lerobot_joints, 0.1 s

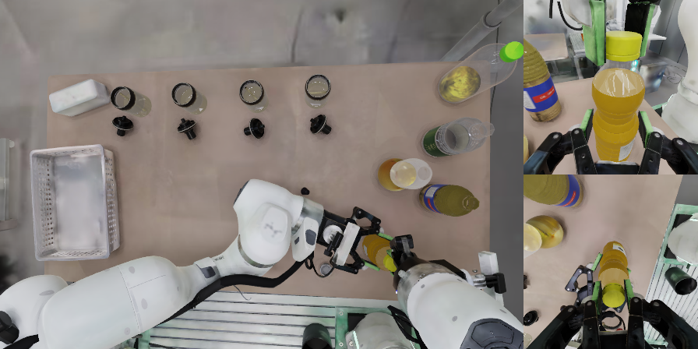R joints 14 -52 -7 -157 -6 106 94, 287 -378 189, 1 0 -100, -99 -17 -1, 32. L joints -42 44 -22 -87 -91 134 135, 284 -373 91, -40 -89 -22, -91 41 1, 61. Camera 449 -206 852, 1 14 -99, 0 -99 -14
{"right_j1.pos": 14.4, "right_j2.pos": -51.6, "right_j3.pos": -6.8, "right_j4.pos": -156.8, "right_j5.pos": -5.9, "right_j6.pos": 106.2, "right_j7.pos": 94.3, "right_grip.pos": 38, "left_j1.pos": -42.1, "left_j2.pos": 44.1, "left_j3.pos": -22.1, "left_j4.pos": -87.4, "left_j5.pos": -91.4, "left_j6.pos": 134.3, "left_j7.pos": 134.5, "left_grip.pos": 75}

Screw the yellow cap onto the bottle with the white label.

{"right_j1.pos": 12.8, "right_j2.pos": -51.3, "right_j3.pos": -5.5, "right_j4.pos": -158.2, "right_j5.pos": -4.9, "right_j6.pos": 107.9, "right_j7.pos": 100.9, "right_grip.pos": 0, "left_j1.pos": -42.2, "left_j2.pos": 44.2, "left_j3.pos": -22.1, "left_j4.pos": -87.3, "left_j5.pos": -91.3, "left_j6.pos": 134.4, "left_j7.pos": 134.7, "left_grip.pos": 26}
